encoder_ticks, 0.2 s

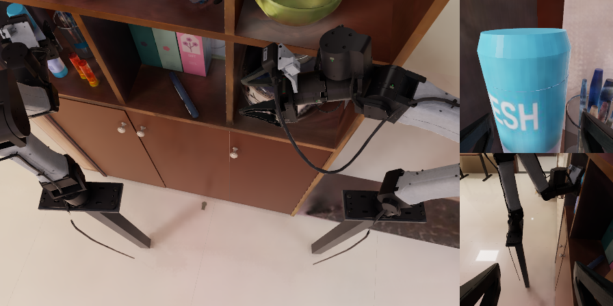R joints 64 69 70 -20 -23 -7, 108 -24 348, 2 95 -31, 100 -3 -2, 65. L joints 20 88 26 62 0 0, 396 541 186, 94 34 -2, 34 -94 -1, 76. Camera -253 0 918, 39 1 -92, 3 -100 0
2779,2835,2840,1817,1783,1968,65,2271,3054,2339,2750,2044,2053,76

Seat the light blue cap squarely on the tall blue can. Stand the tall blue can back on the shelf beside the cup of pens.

2779,2835,2840,1817,1783,1968,66,2272,3010,2302,2700,2045,2049,76
